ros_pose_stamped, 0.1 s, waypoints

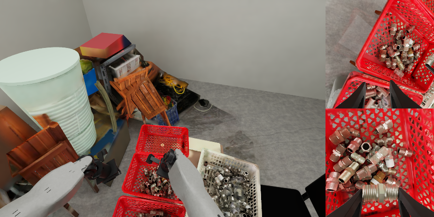R 582 59 140, 20 26 -94, 93 -35 11, 44. L 526 274 224, 30 -32 -90, 32 -85 41, 30. Base. Camera 157 61 968, 75 -1 -66, -1 -100 0
right_pose: {position: {x: 0.5819, y: 0.0591, z: 0.1402}, orientation: {x: -0.805, y: -0.569, z: -0.160, w: 0.047}}
right_gripper: {position: 0.0440}
left_pose: {position: {x: 0.5260, y: 0.2745, z: 0.2237}, orientation: {x: 0.956, y: 0.193, z: 0.117, w: 0.188}}
left_gripper: {position: 0.0301}
base: {forward: 0.0000, left: 0.0000, turn_left: 0.000}

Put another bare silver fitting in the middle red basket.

right_pose: {position: {x: 0.5820, y: 0.0641, z: 0.1152}, orientation: {x: -0.815, y: -0.554, z: -0.160, w: 0.057}}
right_gripper: {position: 0.0382}
left_pose: {position: {x: 0.5301, y: 0.2765, z: 0.2277}, orientation: {x: 0.956, y: 0.195, z: 0.116, w: 0.184}}
left_gripper: {position: 0.0309}
base: {forward: 0.0000, left: 0.0000, turn_left: -0.001}
